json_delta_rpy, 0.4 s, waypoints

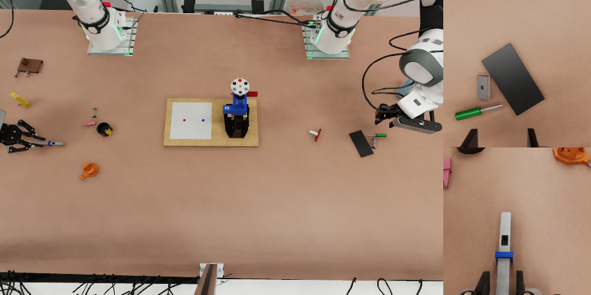R 519 -713 21, 2 65 -76, 100 -3 0, 28. L 463 623 133, 0 -1 -100, -25 -97 1, 50. Camera 840 27 936, -32 0 -95, -1 100 0

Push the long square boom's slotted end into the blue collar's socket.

{"right": {"position": {"x": -0.1, "y": -1.0, "z": 1.0}, "rotation": {"roll": -0.2, "pitch": -0.5, "yaw": -0.3}, "grip": 0.00}, "left": {"position": {"x": 0.0, "y": -0.2, "z": -0.2}}}
